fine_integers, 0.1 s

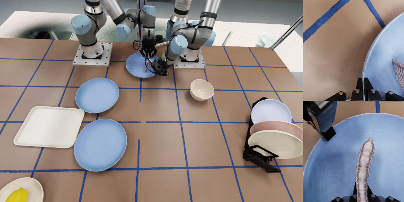R 105 47 50, 39 0 -92, 0 -100 0, 6. L 204 105 37, -24 -27 -93, -62 -70 36, 4. Camera 813 17 707, -50 6 -87, 2 100 6
10544,4697,4956,-30780,-46,-6256,618,20449,10504,3749,26112,-9874,-1913,426

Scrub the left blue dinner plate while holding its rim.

8715,3684,4958,-30788,-57,-6228,32,20460,10506,3749,26096,-9872,-1891,20
